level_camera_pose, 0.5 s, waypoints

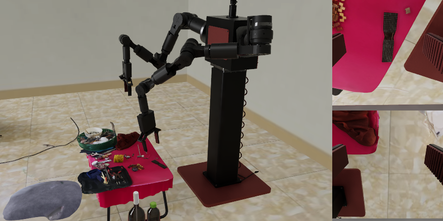R -258 666 2151, 0 100 0, -35 0 94, 86. L -81 846 1703, 15 98 10, 68 -18 71, 86. Camera 956, 0 34 94, 100 0 0
R435666788500600500465500594086 L480711676515598510568482571086

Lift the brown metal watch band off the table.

L482709680515598510573482566086
